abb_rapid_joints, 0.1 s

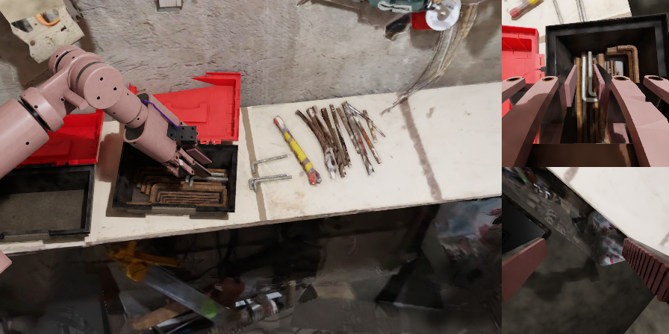R joints -73 53 120 -128 56 137 -17, 378 -447 147, 26 -1 -97, 64 -74 18, 81. L joints -141 -94 125 -55 -50 73 53, 521 86 56, 3 -47 -88, -99 10 -9, 20. Camera 12 19 905, 51 -2 -86, -4 -100 0
T_ROB_R: MoveAbsJ [-73.4,53.3,120.4,-128.2,55.9,136.7,-17.2], vmax, fine, tool0;
T_ROB_R: g_MoveTo 81.4;
T_ROB_L: MoveAbsJ [-140.9,-94.1,124.7,-55.1,-49.6,72.5,53.4], vmax, fine, tool0;
T_ROB_L: g_MoveTo 19.7;

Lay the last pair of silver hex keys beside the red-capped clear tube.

T_ROB_L: MoveAbsJ [-140.7,-94.9,125.0,-52.8,-49.4,71.2,55.0], vmax, fine, tool0;
T_ROB_L: g_MoveTo 19.9;
